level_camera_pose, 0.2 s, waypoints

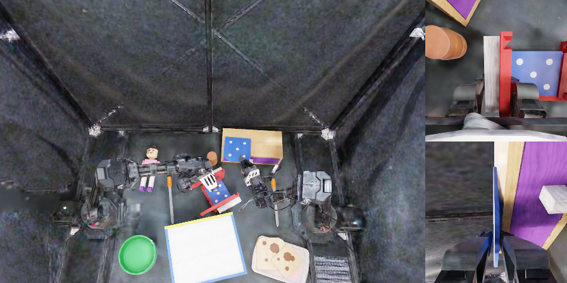R 125 1154 470, -36 9 93, 1 100 -9, 5. L -14 1205 397, 13 99 9, 49 1 -87, 29. Camera 1260, 0 90 43, 100 0 0
R531789367464509593501600491005 L496801349513599509549501413029

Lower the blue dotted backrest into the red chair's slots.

R531788367464508593500600491000 L496801349513599509549501413000
